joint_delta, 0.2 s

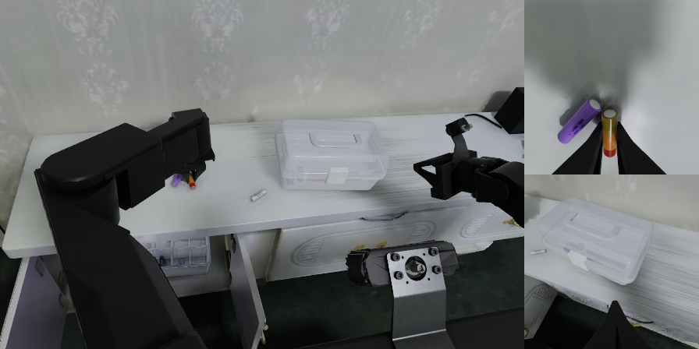R joints -86 81 93 -134 -87 -33 30, 506 -286 517, 77 27 -58, 34 -94 1, 0. L joints 79 -21 -93 64 99 53 -71, 680 163 341, 0 0 -100, 19 -98 0, 12. Torso joints 274. Base. Camera 80 194 1022, 64 -22 -73, -20 -97 12

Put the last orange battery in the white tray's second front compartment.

L505499496508500512483488
